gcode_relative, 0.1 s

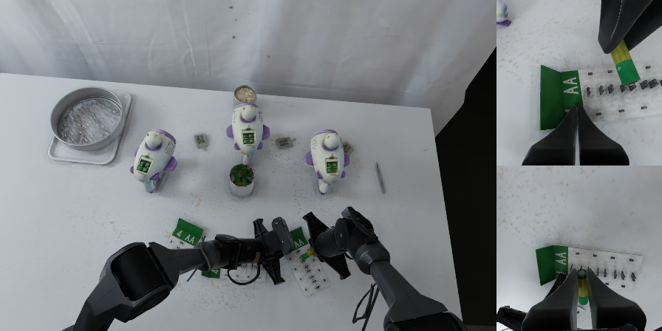R 285 -185 67, 9 16 -98, -80 -58 -17, 12. L 291 -113 13, 27 -64 -72, -92 -39 1, 0. Camera 14 -20 1003, 46 2 -89, 9 -100 2

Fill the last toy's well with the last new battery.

T1 G91 G1 X7.4 Y-2.8 Z8.9 A-1.6 B-5.4 C3.9 S0.0
